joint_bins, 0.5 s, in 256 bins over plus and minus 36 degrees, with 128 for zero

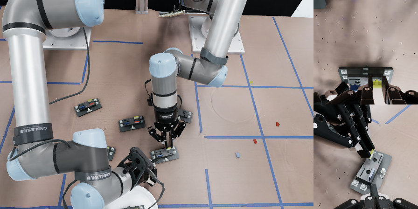R joints 100 -31 53 -85 -51 -130, 654 53 20, -48 56 -68, 76 65 0, 0. L joints -109 -121 -114 -9 106 150, 594 104 37, 48 13 -87, -25 97 0, 16. Camera 871 14 798, -50 6 -86, 2 100 6

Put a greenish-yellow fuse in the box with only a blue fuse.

128 128 128 128 128 128 1 128 128 128 128 128 128 93
